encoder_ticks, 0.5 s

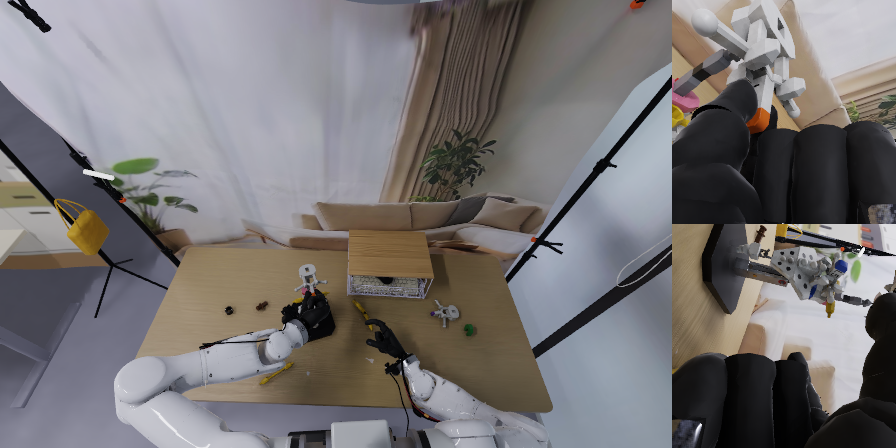R joints -83 -38 31 -96 23 -30 -29, 394 -94 151, 19 92 33, -94 8 32, 67, tips -21 -104 214, -5 -187 211, -20 -127 106, -7 -125 94, 13 -116 90. L joints -8 -28 33 -129 118 -3 -22, 480 101 326, 91 24 -33, 25 -97 0, 9, tips -8 144 202, 7 154 193, -19 130 105, -5 128 94, 12 123 87. Camera -52 61 1270, 67 -4 -74, -5 -100 1
1109,1617,2398,957,2313,1703,1721,67,-21,-104,214,-5,-187,211,-20,-127,106,-7,-125,94,13,-116,90,1951,1728,2422,575,3392,2015,1801,9,-8,144,202,7,154,193,-19,130,105,-5,128,94,12,123,87

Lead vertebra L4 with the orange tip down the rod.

1109,1617,2398,957,2313,1703,1721,70,-21,-104,214,-5,-187,210,-20,-127,106,-7,-125,94,13,-116,90,1968,1719,2431,589,3407,2032,1796,0,-8,144,202,6,155,193,-19,130,105,-5,128,94,12,123,87
